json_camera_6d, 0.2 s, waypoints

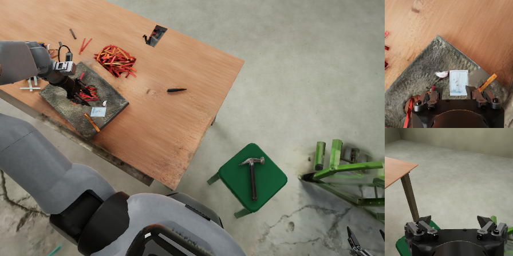R 491 291 627, 9 -57 82, 100 8 -5, 90. L -450 -121 962, 19 35 92, 1 93 -36, 46. Camera 1697, 0 -36 -93
{"right": {"position": [0.491, 0.291, 0.627], "rotation": [0.039, -0.819, -0.572, 0.995, 0.083, -0.050], "gripper": 0.090}, "left": {"position": [-0.450, -0.121, 0.962], "rotation": [0.982, -0.074, -0.172, 0.007, 0.934, -0.357], "gripper": 0.046}}

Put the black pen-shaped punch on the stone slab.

{"right": {"position": [0.491, 0.291, 0.627], "rotation": [0.039, -0.819, -0.572, 0.995, 0.083, -0.050], "gripper": 0.090}, "left": {"position": [-0.361, -0.247, 0.967], "rotation": [0.996, -0.062, -0.071, 0.038, 0.954, -0.298], "gripper": 0.045}}
